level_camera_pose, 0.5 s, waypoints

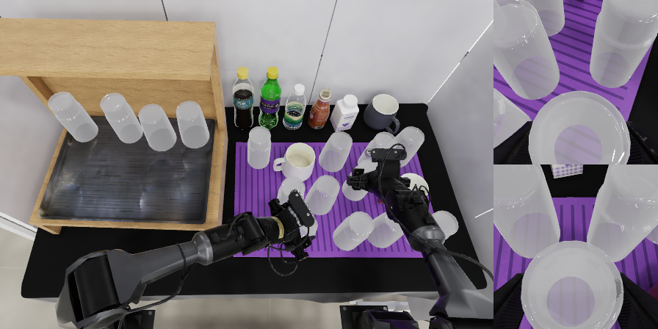R 312 736 360, 2 73 68, 100 0 -4, 60. L 131 735 217, 62 73 28, 41 0 -91, 60. Camera 865, -1 89 46, 100 1 0
R578684340502573568600500496060 L533684304562573528541500409060

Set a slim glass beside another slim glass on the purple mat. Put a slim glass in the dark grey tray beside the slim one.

R577675338502574567600500497019 L527675305561574529544500410019
